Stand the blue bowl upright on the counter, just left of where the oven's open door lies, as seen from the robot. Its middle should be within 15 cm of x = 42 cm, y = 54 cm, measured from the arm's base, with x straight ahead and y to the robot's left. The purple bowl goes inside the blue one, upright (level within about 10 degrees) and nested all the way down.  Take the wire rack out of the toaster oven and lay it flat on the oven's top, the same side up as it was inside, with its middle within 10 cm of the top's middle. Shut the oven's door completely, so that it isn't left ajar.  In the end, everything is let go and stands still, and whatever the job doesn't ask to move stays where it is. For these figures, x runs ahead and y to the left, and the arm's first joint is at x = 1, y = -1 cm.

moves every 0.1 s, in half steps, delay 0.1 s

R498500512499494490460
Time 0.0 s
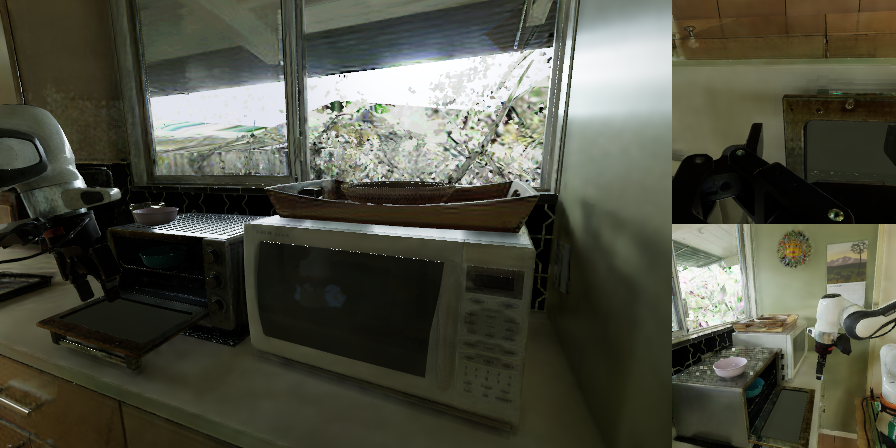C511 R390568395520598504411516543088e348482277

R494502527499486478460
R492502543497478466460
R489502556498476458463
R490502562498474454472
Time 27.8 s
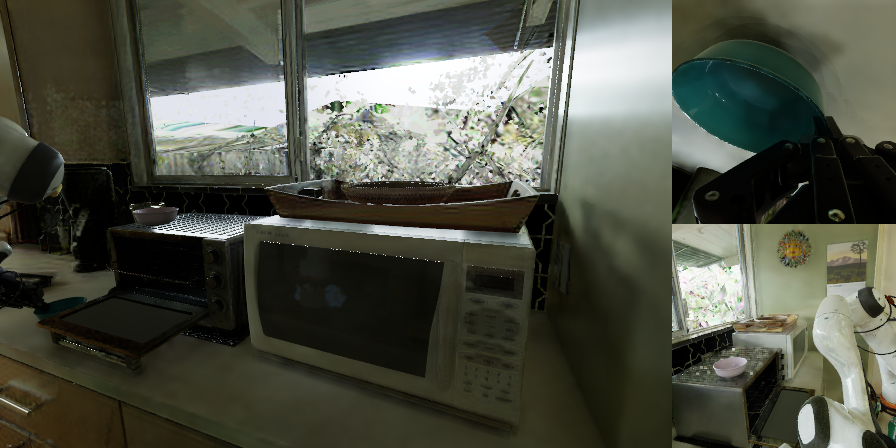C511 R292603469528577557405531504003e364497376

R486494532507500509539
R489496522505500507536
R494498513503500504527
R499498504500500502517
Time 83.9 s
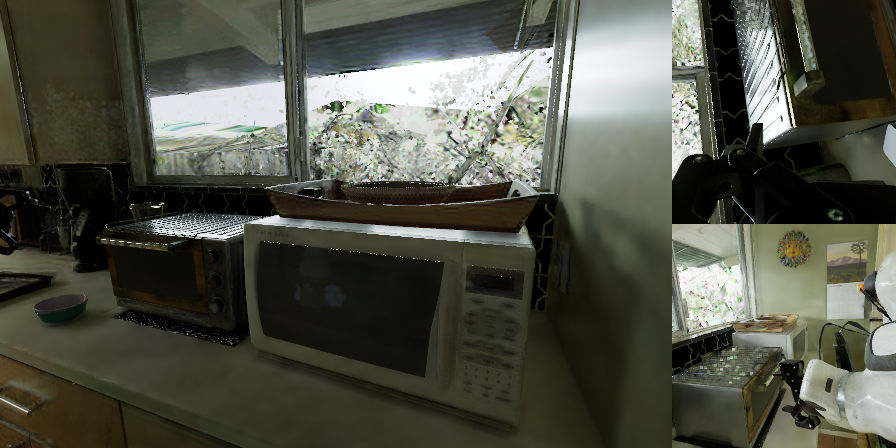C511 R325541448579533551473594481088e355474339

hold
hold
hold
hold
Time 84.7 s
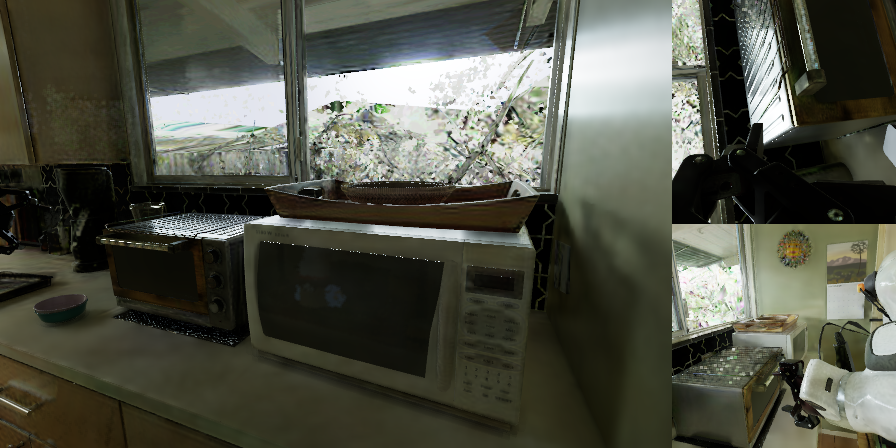C511 R325541448579533551473594481088e355474339

done
